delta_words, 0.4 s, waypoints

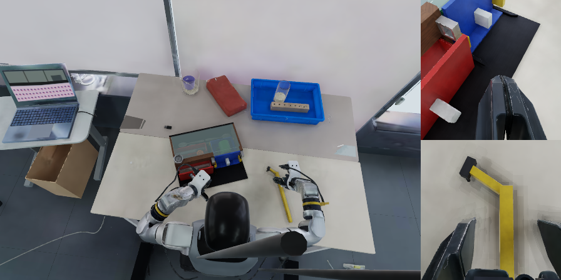R 325 1072 382, -31 82 48, 95 28 13, 53. L 10 1007 351, 59 57 57, 69 0 -72, 0. Camera 1093, 1 88 48, 100 -1 0

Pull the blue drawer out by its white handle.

R left 52 up 28 away 14 tipaway 11 ccw 2 tipright 1 open 29 L right 0
